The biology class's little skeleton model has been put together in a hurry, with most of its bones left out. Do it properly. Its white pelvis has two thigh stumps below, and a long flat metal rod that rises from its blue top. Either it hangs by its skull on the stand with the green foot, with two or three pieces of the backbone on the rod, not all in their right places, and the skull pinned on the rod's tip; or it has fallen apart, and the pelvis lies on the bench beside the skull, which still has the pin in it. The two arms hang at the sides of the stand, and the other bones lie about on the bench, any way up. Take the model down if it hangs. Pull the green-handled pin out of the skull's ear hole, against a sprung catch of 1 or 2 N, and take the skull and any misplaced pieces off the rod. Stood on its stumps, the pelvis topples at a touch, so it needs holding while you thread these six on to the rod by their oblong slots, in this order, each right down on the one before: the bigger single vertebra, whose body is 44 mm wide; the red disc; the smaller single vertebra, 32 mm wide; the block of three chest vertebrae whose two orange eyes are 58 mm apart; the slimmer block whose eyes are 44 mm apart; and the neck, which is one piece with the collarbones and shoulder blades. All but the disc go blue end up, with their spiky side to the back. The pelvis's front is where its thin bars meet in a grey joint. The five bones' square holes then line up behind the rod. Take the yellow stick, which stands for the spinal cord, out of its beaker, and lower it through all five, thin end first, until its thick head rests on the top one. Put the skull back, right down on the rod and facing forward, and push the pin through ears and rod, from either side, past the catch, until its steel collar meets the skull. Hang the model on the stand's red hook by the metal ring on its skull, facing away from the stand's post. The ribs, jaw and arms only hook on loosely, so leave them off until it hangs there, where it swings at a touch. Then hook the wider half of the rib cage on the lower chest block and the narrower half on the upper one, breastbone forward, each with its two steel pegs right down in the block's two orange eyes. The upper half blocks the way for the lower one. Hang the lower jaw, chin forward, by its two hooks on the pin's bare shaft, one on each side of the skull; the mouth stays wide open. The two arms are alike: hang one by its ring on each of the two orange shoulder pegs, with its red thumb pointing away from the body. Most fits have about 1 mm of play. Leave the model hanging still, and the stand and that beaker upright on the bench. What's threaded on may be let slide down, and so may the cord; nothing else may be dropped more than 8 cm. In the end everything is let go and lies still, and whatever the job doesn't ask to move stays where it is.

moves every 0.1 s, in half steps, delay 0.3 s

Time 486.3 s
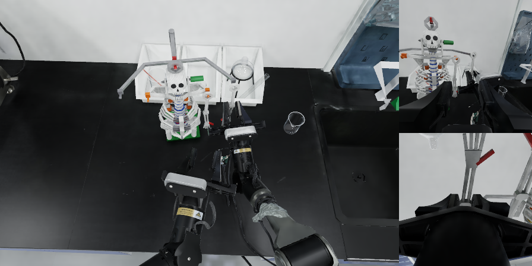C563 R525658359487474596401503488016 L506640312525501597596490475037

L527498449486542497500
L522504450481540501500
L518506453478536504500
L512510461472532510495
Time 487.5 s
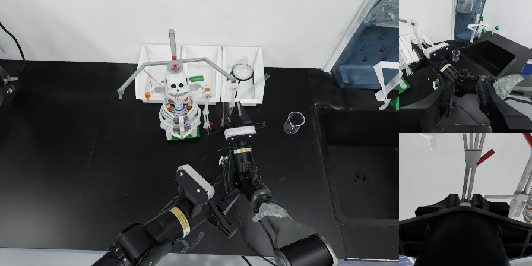C563 R525658359487474596401503488017 L516640293571541557567483428031

R505484464 L437490560478462516500
R503476472507498504490 L459492539486472506500
R499474463505498503490 L458492537487472502500
R494478452 L452488540489468503500
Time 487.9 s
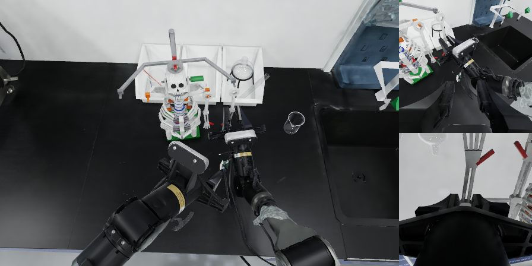C563 R526661356487477596401504488017 L507639302553560561580488442031

R495482459 L464490531491474500500
R479480450501498503490 L469494529494478499500
R465482441498498504490 L477500526494482499500
R466482444497500501490 L482500525495484497500
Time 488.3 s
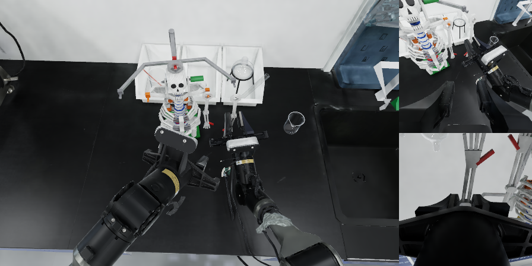C563 R526660350486477596401504487017 L498637309537566565590492457031

R456484445497500501490 L492502516496490495500
R447486445496498498490 L499500506497496494500
R448490448495498497490 L505498503497498494500
R443494450492498498490 L506498501497500494500
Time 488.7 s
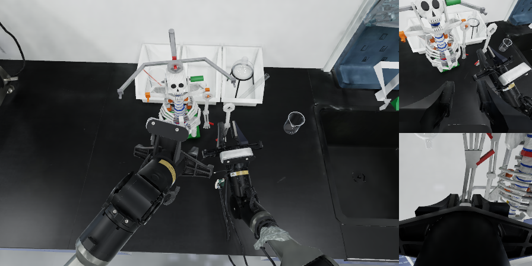C563 R520658341485479597401503485017 L493637314527568568594495467031

R441498453490496497490 L506498501497500494500
R444504457490496497490 L506500501497500492500
R464506474493496496490 L504500500498500495500
R470506480493498496490 L505500498
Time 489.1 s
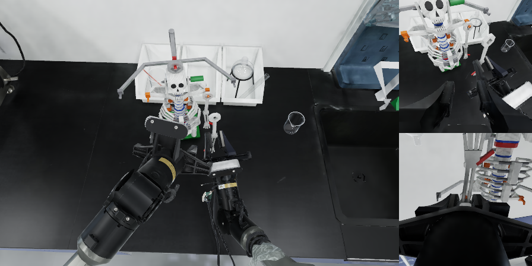C563 R510656332483481597401502483017 L493637314526569568595495469031

R472508481493496496490 L505500498
R468506479494496495490 L505500498
R472506481496496495490
R476506485496496495490
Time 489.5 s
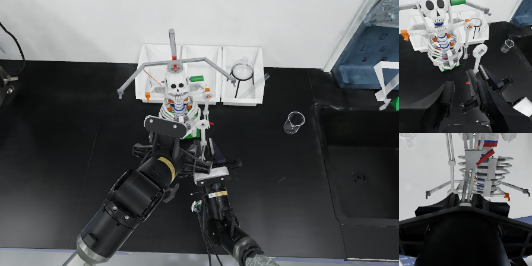C563 R504655327482485597402502482017 L493637314527569567595493469031

R484506492497496496490
R484508492497496496490
R482508491497496496490
R481508490496496495490
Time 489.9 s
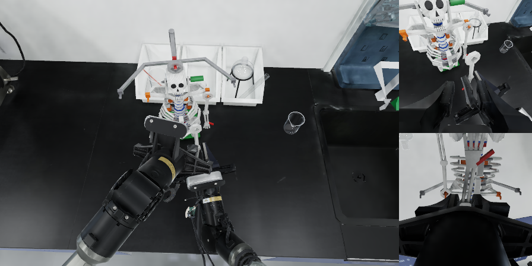C563 R500655324481487597402501481017 L493637314527569567595492469031

R479508489496496495490
R483506493498496495490
R488506496498496495490
R491504500
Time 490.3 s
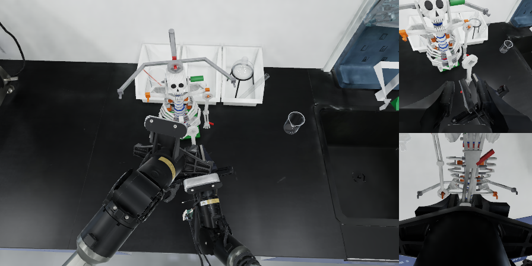C563 R498655322480489597402501480017 L493637314527569567595492469031

R491504500
R493506501
R493504501
R494504499
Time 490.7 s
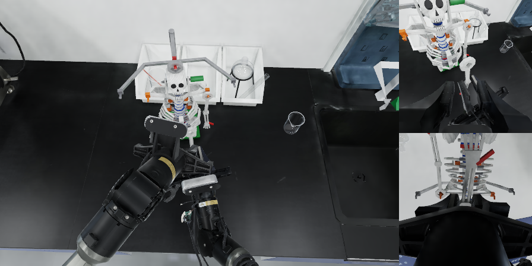C563 R497656322479489597402501479017 L493637314527569567595492469031

R496502500
R496502500
hold
hold
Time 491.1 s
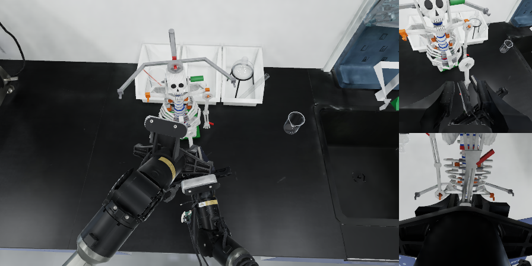C563 R496656322479490597402502479017 L493637314527569567595492469031

hold
hold
hold
L504510514
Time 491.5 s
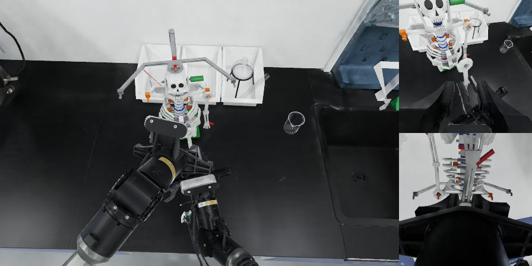C563 R496656321478490597403503478017 L493637314527569567595492469031

L509520525
L513526532
L511522526
L509514521
L509508516
L508504515
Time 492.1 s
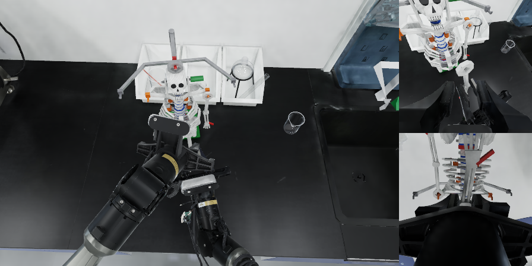C563 R496656321478490597403503478017 L494641317527569567595493470031

L508504515
L506504514
L506504514
L507502513
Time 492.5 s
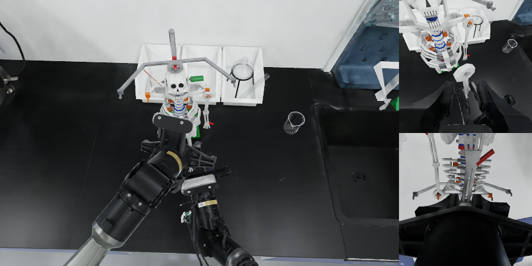C563 R496656321478490597403503478017 L495644320527569567595493470031

L504498509
L504494505
L503492504502500496470
L502490501502500496470
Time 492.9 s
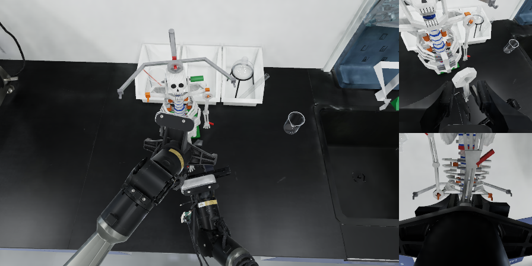C563 R496656321478490597403503478017 L496646322527570567595493470031

L502490501502500496485
L502492501501502498493
L502492501502502501493
L500492500502502501493
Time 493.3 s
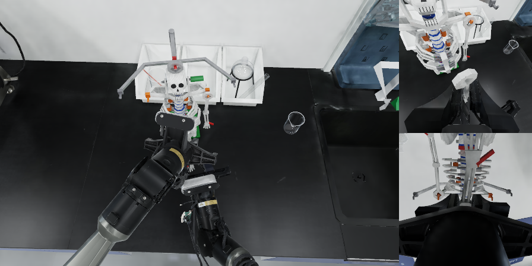C563 R496656321478490597402502478017 L496646322527569567595491470008

L500492500
L498494499
L498494499
L498494499
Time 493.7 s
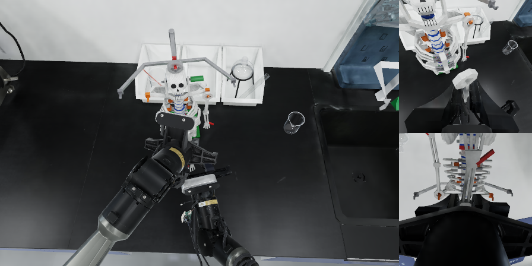C563 R496656322478490597402502478017 L497646322528569567595491470008

L498494499
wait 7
R500502500500500500518
R500502500500500500518
R500502500500500500514
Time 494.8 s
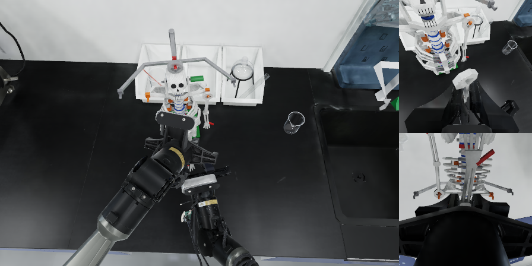C563 R496656322478490597402502478016 L497645322528569566595491470008

hold
R504496502 L500504500497496496493
R502496501 L500504500497496496493
R502496501 L500504500
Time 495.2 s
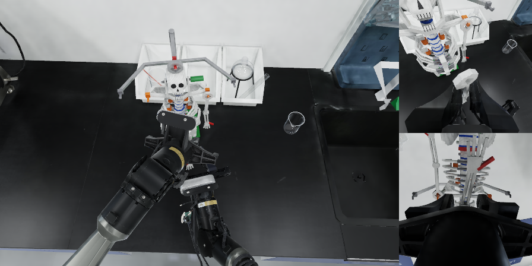C563 R496657321478491597403504478033 L497645322528569567594493467008

R502494501 L500504500
R502494501
R502494501
R502494501
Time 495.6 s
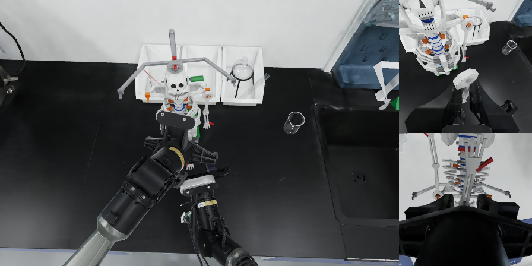C563 R496657321477491597403504478033 L497645322528569567595492469008

R502496501
hold
hold
hold
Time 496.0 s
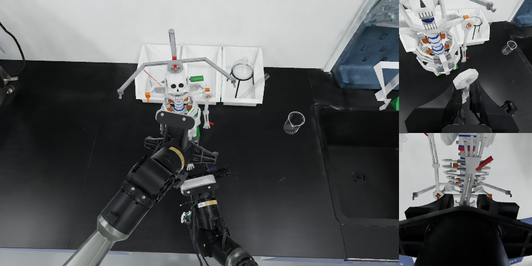C563 R496657321478490597403503478033 L497645322528569567595491469008

hold
R503500486
R507502474
R509504466
R509500466
R509498471
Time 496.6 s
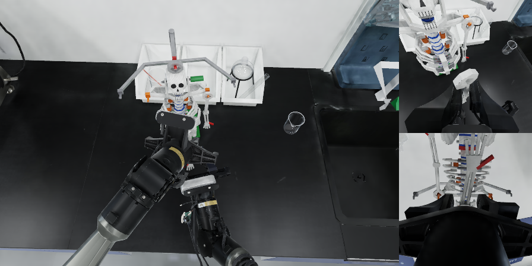C563 R496656321478490597402503478033 L497645322528569567595491469008

R509500475
R509502478
R509502478
R509502478
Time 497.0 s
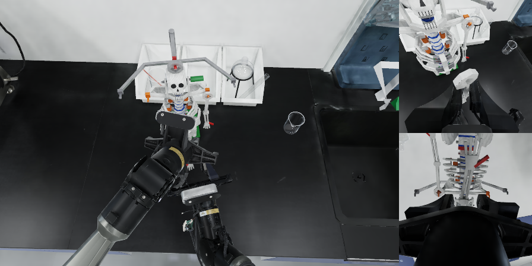C563 R497657316477489597403504477033 L497645322528569567595492469008

R507504483
R506504489
R505504494
R507502495
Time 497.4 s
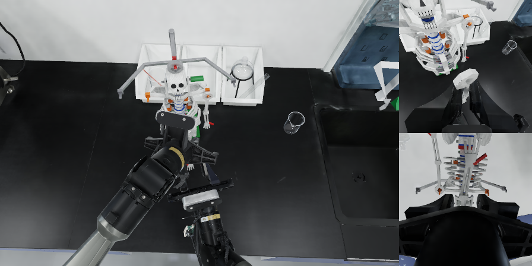C563 R497657313477489597403504477033 L497645322528569567595492469008

R507502495
R505502496
hold
hold
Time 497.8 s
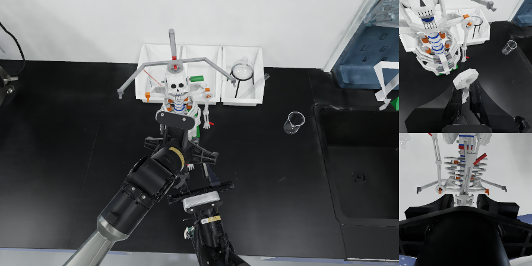C563 R498657312477489597403504478033 L497645322528569567595492469008

hold
hold
hold
R518502478496498500500 L477506513504506500493
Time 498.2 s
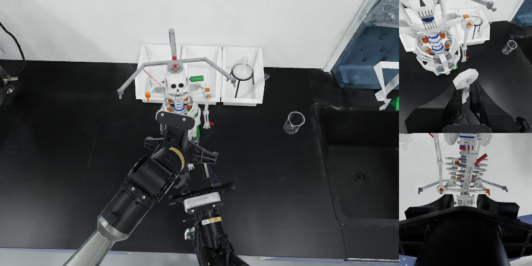C563 R498657312478490597402503478033 L497645322528569567595492469008

R536502453490496502500 L457514525508512502493
R538502450488496501500 L454512528509514500493
R547500457485494503500 L451504528513512498493
R557502465479492505500 L449500528515512497493
R570502467477490506500 L447500528518512496493
R546506481483492502500 L467496519512508495493
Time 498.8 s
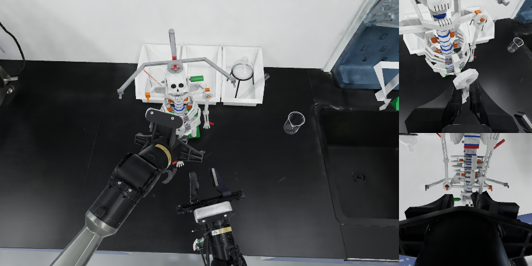C563 R503656306477492597403502477033 L490648326529569567594494466008

R544504485484492501500 L468494522512504495493
R552502487482492500500 L466494525512502495493
R567498485477490501500 L457494530514502494493
R543506491480492499500 L470494523512500495493
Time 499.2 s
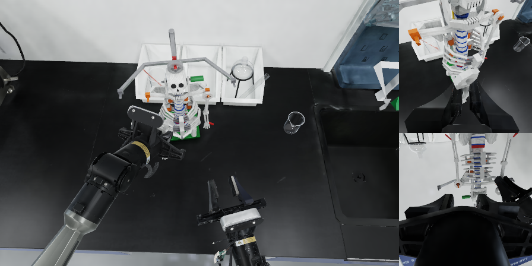C563 R515652299474499597404493474033 L479650331531564570592498460008

R541510490480494496500 L483490523510500494493
R552512487479496493500 L493486526508500493493
R567508484477498492500 L493486530506500492493
R543516491481498492500 L498490526505500491493
